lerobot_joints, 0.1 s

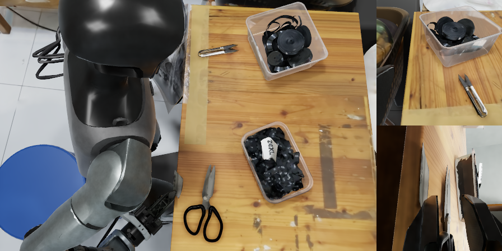R joints 43 -27 1 1 -92 -37 -54, 52 -150 29, 80 56 -21, 31 -8 95, 17. L joints 11 17 78 -42 -23 49 -82, 158 281 182, 91 -33 -24, -34 -94 1, 82. Camera 71 -239 853, 6 28 -96, 98 -20 0
{"right_j1.pos": 43.0, "right_j2.pos": -27.4, "right_j3.pos": 1.2, "right_j4.pos": 0.8, "right_j5.pos": -92.2, "right_j6.pos": -37.0, "right_j7.pos": -53.9, "right_grip.pos": 21, "left_j1.pos": 10.5, "left_j2.pos": 16.5, "left_j3.pos": 78.4, "left_j4.pos": -42.3, "left_j5.pos": -22.9, "left_j6.pos": 49.2, "left_j7.pos": -81.8, "left_grip.pos": 100}

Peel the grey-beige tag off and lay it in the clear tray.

{"right_j1.pos": 41.1, "right_j2.pos": -25.8, "right_j3.pos": 3.9, "right_j4.pos": 5.3, "right_j5.pos": -96.6, "right_j6.pos": -34.9, "right_j7.pos": -57.9, "right_grip.pos": 20, "left_j1.pos": 10.5, "left_j2.pos": 16.5, "left_j3.pos": 78.4, "left_j4.pos": -42.3, "left_j5.pos": -22.9, "left_j6.pos": 49.2, "left_j7.pos": -81.8, "left_grip.pos": 100}
